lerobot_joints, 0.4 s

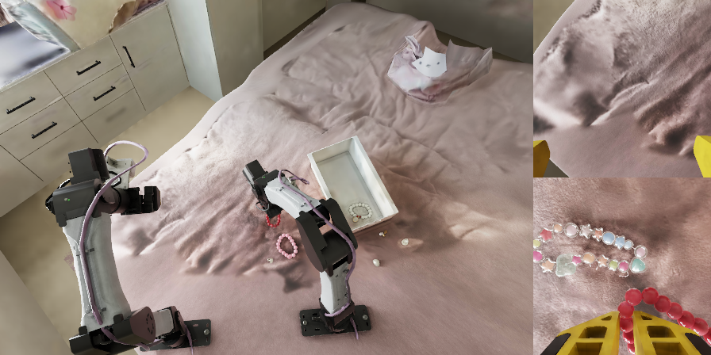R joints 27 110 78 -48 14 92, 365 -84 55, 26 -13 -96, -89 -42 -19, 9. L joints 14 78 101 -84 6 12, 280 281 306, 48 1 -88, 1 -100 -1, 94. Camera -117 -39 979, 54 -3 -84, -8 -100 -2
{"right_j1.pos": 27.5, "right_j2.pos": 109.6, "right_j3.pos": 78.3, "right_j4.pos": -48.4, "right_j5.pos": 13.7, "right_j6.pos": 92.0, "right_grip.pos": 9, "left_j1.pos": 13.8, "left_j2.pos": 78.5, "left_j3.pos": 100.7, "left_j4.pos": -84.1, "left_j5.pos": 5.6, "left_j6.pos": 11.5, "left_grip.pos": 100}

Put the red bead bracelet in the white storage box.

{"right_j1.pos": 27.3, "right_j2.pos": 104.7, "right_j3.pos": 76.9, "right_j4.pos": -47.7, "right_j5.pos": 12.4, "right_j6.pos": 86.2, "right_grip.pos": 5, "left_j1.pos": 13.8, "left_j2.pos": 78.5, "left_j3.pos": 100.7, "left_j4.pos": -84.1, "left_j5.pos": 5.6, "left_j6.pos": 11.5, "left_grip.pos": 100}
